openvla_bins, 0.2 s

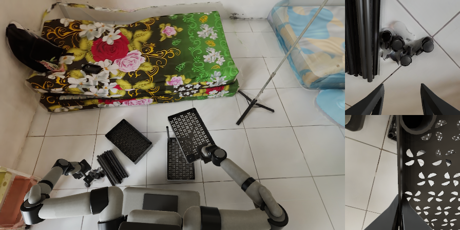R 178 245 1062, -2 50 87, -38 -81 45, 2. L -546 359 1162, -2 48 88, -68 63 -36, 45. Camera 1379, 2 -49 -87

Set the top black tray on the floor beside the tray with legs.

170 138 123 128 134 137 0 127 131 129 128 130 131 131
